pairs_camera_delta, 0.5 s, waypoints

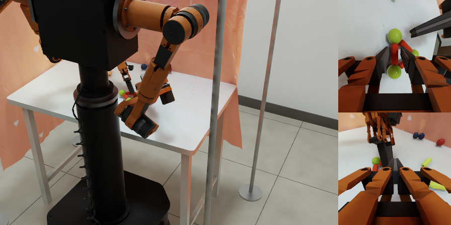R -142 -121 1982, -35 1 94, 91 -23 34, 0. L -180 -105 2027, 36 93 0, 0 0 -100, 26. Camera 1056, 0 -84 -55

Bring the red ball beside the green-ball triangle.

R: position x=+0 y=+0 z=+0 | L: position x=-4 y=-15 z=-3 grip=+1
